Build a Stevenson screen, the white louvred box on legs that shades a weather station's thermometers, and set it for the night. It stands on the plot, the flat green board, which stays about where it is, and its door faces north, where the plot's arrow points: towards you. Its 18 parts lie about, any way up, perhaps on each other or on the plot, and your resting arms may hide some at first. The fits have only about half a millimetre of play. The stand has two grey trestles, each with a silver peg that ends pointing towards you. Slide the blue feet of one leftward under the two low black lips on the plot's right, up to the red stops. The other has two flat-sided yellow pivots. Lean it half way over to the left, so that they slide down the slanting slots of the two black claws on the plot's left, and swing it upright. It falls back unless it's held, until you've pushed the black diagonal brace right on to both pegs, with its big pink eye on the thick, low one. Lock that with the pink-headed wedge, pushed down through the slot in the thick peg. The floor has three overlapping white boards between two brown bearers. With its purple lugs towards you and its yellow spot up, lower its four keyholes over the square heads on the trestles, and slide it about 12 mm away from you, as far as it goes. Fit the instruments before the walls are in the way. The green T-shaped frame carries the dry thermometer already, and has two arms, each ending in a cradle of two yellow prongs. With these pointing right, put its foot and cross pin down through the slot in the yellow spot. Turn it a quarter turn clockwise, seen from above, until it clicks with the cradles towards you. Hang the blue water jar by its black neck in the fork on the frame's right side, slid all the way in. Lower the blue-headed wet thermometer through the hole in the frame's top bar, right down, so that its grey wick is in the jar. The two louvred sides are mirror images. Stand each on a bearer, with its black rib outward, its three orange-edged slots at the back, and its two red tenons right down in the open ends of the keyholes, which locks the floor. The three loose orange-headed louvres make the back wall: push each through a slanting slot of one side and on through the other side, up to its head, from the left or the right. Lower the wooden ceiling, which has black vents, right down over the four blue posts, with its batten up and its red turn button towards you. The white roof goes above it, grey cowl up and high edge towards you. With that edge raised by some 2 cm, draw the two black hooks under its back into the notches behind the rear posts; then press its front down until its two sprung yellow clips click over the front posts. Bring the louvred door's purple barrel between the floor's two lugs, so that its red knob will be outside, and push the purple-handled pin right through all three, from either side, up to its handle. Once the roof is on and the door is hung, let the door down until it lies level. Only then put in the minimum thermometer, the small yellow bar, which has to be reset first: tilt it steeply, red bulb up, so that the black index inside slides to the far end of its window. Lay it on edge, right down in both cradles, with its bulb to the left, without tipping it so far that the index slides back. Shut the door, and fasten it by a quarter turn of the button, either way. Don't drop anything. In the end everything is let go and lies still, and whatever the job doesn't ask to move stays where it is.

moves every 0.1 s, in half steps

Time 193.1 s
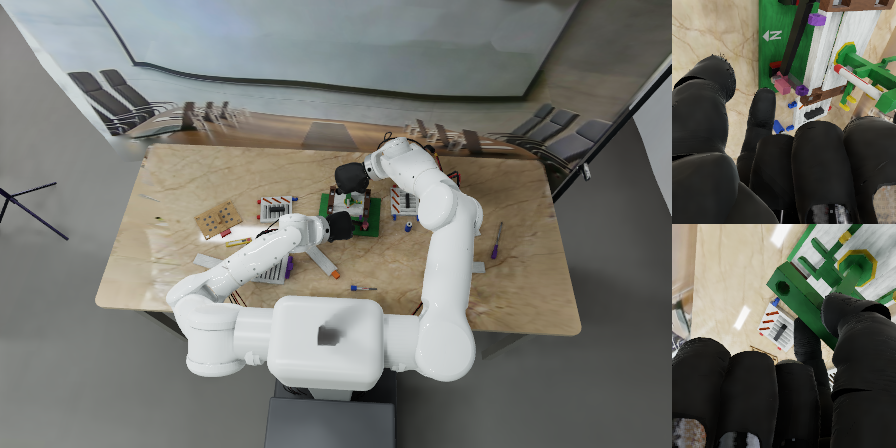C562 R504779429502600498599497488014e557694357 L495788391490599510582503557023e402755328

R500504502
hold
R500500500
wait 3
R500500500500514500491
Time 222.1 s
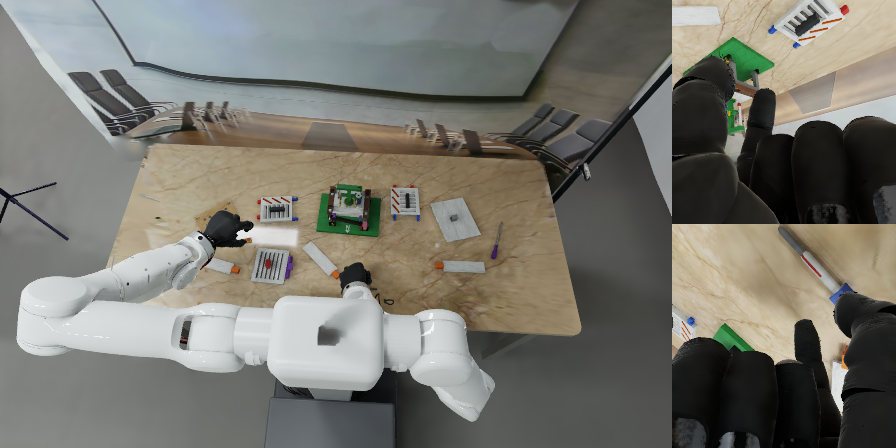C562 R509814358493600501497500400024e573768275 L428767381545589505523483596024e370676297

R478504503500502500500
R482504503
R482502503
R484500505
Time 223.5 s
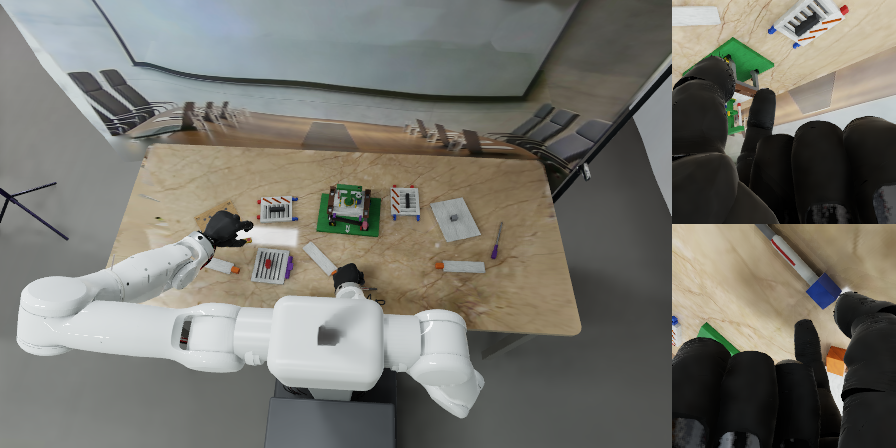C562 R505821360494600501497500400024e569770276 L427767381545589505523483596024e370676297

R520536501
R508520502500500500496
R502514500
R494508500500500500492
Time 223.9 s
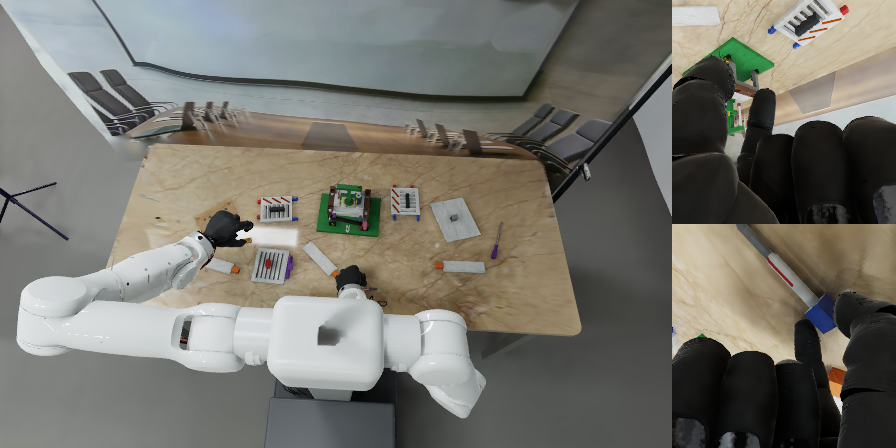C562 R507825360494600500497500400021e569770276 L427767381545589505523483596024e370676297

R490506501500500500494
R492504502502500500484
R496500502502500500486
R498500500500498500494
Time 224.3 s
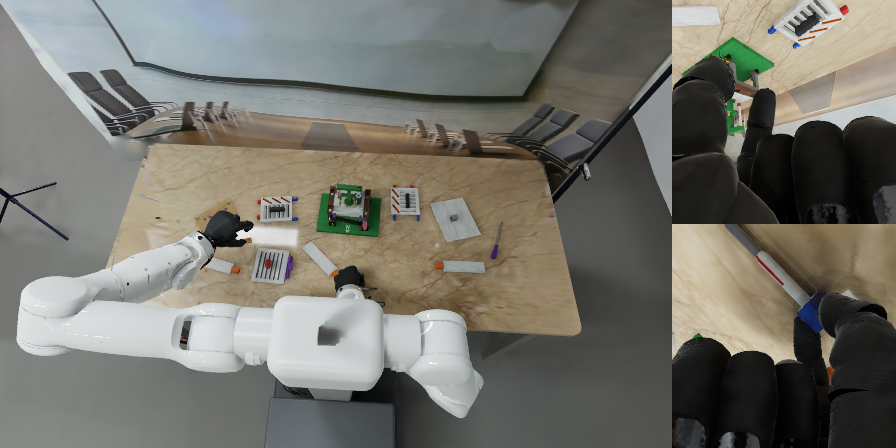C562 R506825360494600501496501400011e568770276 L427767381545589505523483596024e370676297

R498500500500498500494
R500498500500500502494
R500482500
R500464502
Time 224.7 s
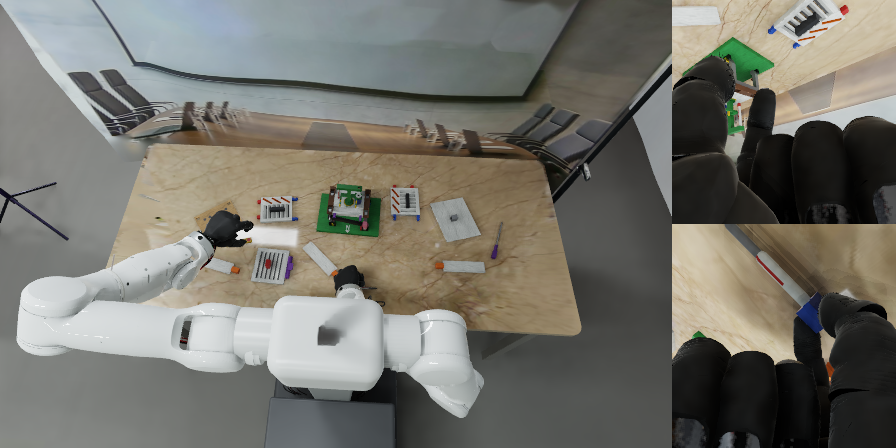C562 R506823360494600500497500400011e568770276 L427767381545589505523483596024e370676297

R502456502
R502454502
R502472504
R500490504
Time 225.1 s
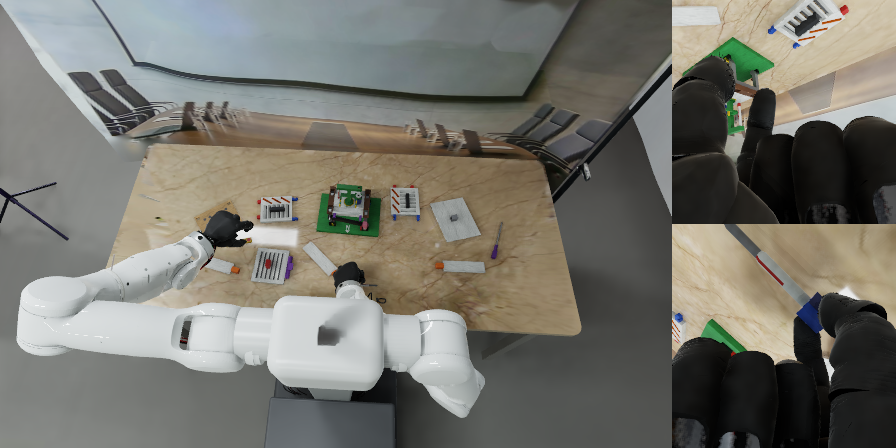C562 R505817360493600500497500400011e569770277 L427767381545589505523483596024e370676297

R504498502
R504500502
hold
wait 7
R501474516501500510494 L523498519494496498500
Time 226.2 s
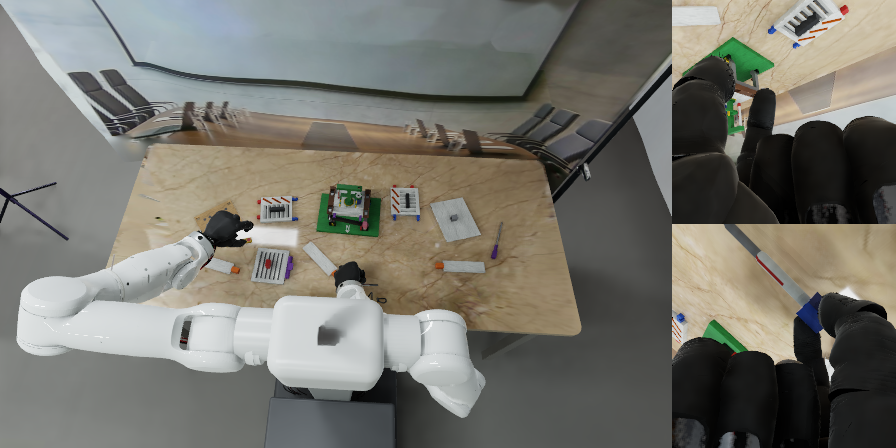C562 R506816360492600500497500400011e570769277 L428767382544590504522485596024e369678297

R502448534501500520494 L546494536488492499500
R507434546505502524494 L564488543490494495500
R507436546505504524494 L566488542488494495500
R508436544503502524494 L565488545486492495500
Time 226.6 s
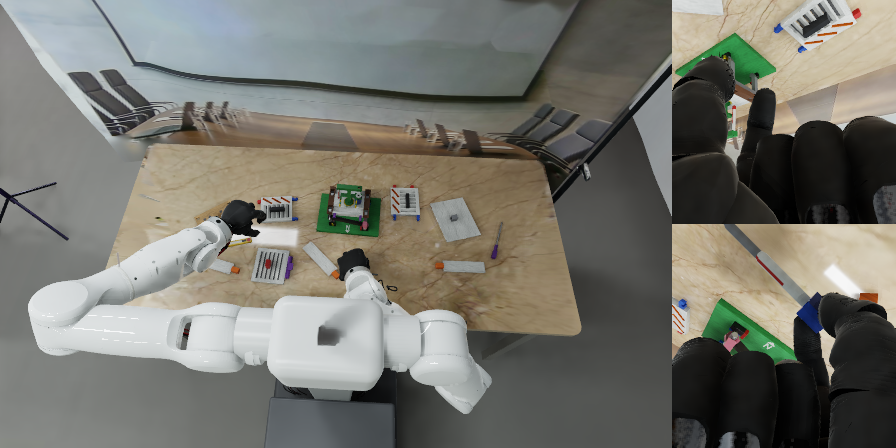C562 R506805368475597501496500400011e573769279 L438767389544590497516496599024e366693300

R508434544505502524494 L565484549490492493500
R509436546505504524494 L565484551489492491500
R506436544503502524494 L567482552489490489500
R508436544503502524494 L569478554489492489500
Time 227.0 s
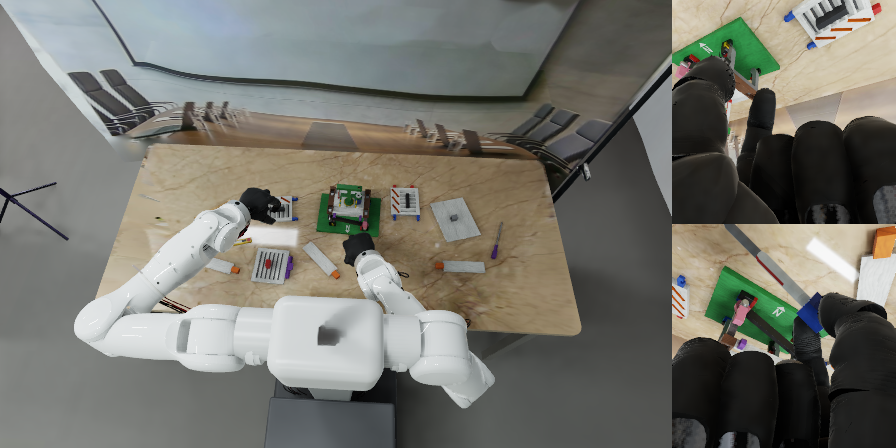C562 R507792376458591503495500400011e574768282 L449766398546588491509506599024e370726306

R508436544505502524494 L569482550488494493500
R508436544505504524494 L567484550488492495500
R506436544503504524494 L569484546488492495500
R507436546503502524494 L569486546488494495500
